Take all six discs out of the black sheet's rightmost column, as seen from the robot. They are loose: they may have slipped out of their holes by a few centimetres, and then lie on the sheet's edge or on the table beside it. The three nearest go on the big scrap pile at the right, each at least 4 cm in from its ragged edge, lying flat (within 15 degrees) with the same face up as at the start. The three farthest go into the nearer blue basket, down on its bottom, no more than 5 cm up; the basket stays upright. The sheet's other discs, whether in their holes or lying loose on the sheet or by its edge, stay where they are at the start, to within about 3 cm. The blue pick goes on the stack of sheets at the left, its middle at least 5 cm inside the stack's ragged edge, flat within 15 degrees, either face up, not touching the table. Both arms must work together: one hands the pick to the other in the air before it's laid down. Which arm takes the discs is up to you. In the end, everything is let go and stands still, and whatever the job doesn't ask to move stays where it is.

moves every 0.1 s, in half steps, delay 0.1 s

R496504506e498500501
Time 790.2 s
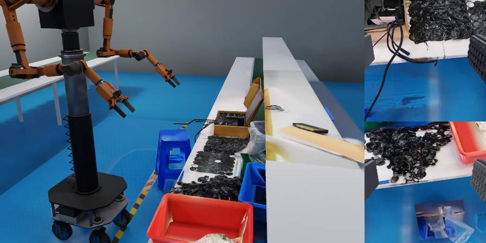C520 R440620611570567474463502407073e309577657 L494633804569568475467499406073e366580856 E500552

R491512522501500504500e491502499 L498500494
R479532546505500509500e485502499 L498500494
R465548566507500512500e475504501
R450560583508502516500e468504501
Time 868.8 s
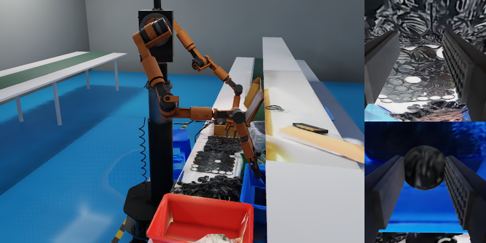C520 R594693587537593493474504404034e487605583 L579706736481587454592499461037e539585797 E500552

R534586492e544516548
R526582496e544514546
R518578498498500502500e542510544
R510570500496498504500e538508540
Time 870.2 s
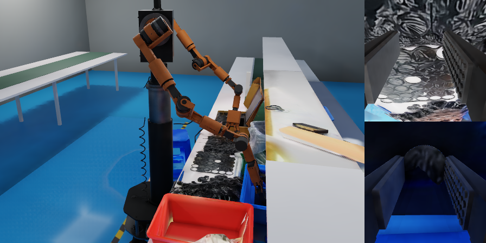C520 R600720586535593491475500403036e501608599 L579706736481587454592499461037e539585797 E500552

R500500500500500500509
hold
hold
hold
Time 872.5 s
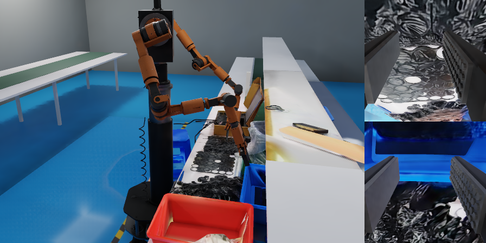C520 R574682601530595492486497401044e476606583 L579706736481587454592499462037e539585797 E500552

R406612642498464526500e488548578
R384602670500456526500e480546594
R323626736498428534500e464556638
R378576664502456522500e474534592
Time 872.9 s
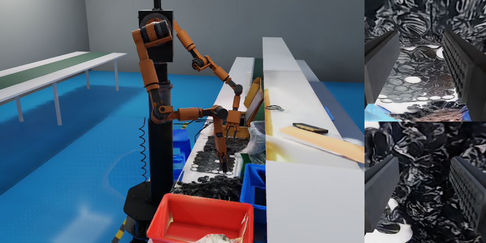C520 R542710644507600499530497405044e472617603 L579706736481587454592499462037e539585797 E500552

R406540632502464514500e478522574
R412534614500462512500e480518570
R452516566502482508500e488508538
R494504508
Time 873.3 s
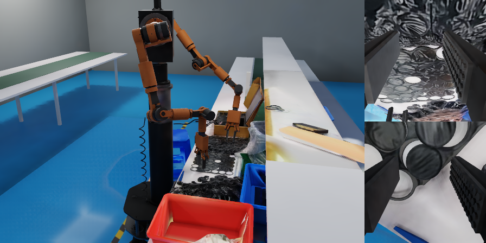C520 R527716665499600501549501413044e467622618 L579706736481587454592499462037e539585797 E500552

hold
hold
hold
R500508500
R500514500
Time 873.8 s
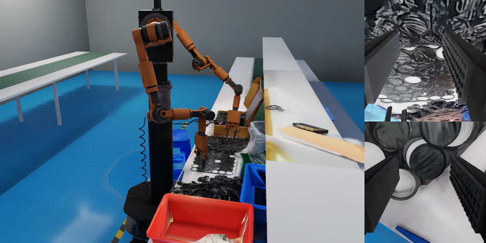C520 R527717665499600500549501413044e467622619 L579706736481587454592499462037e539585797 E500552

R500512500
R500510500
R500512500
R500512500
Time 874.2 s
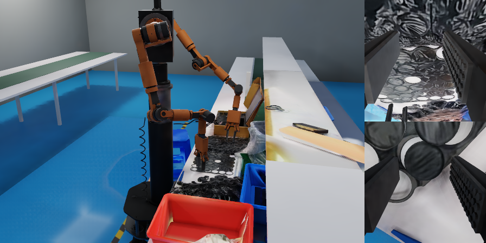C520 R527719664499600500549501413044e467622619 L579706736481587454592499462037e539585797 E500552

R500510500
R502506500
hold
hold
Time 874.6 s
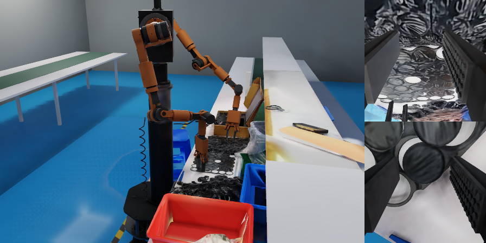C520 R527721664499600500549501413044e467622619 L579706736481587454592499462037e539585797 E500552

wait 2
R500506502
R498510502
R498508502
R500508500
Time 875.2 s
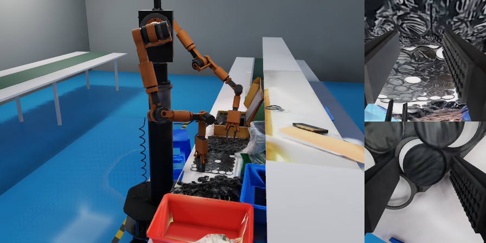C520 R527722664499600500549501413044e467622620 L579706736481587454592499462037e539585797 E500552

R500508500
R500504500500500500487
R500502500500500500487
R500502500500500500491
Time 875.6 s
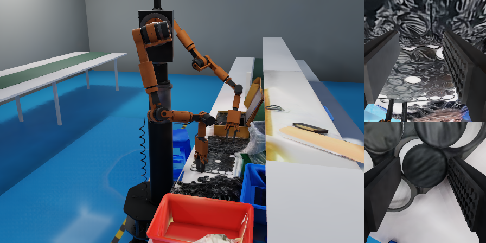C520 R528723664499600500549500413033e467622620 L579706736481587454592499462037e539585797 E500552

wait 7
R502498500
R502494500
R500492500
R498492500
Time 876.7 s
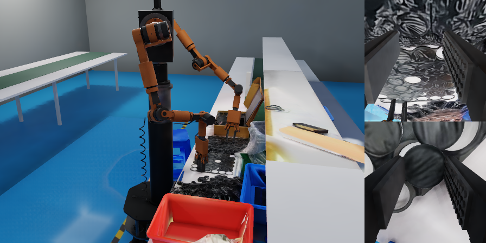C520 R528722665499600500549500413033e467622620 L579706736481587454592499462037e539585797 E500552

hold
hold
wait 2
R500452500
R500404500
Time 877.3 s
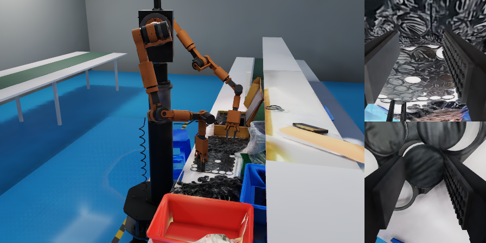C520 R527717665499600500550501413033e467622620 L579706736481587454592499462037e539585797 E500552

R500440500
R502486500
hold
hold
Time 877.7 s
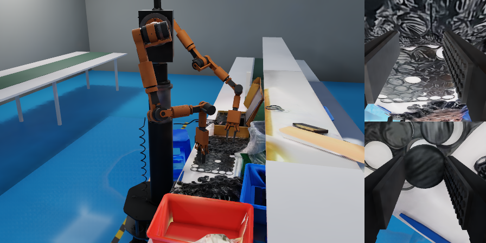C520 R528709665499600501550501413033e466621616 L579706736481587454592499462037e539585797 E500552

R498506486500498500500e496498490
R492516452500490500500e488492462
R482526408502480502500e478484428
R478528368502474504500e472472402
R476524338500472502500e468458386
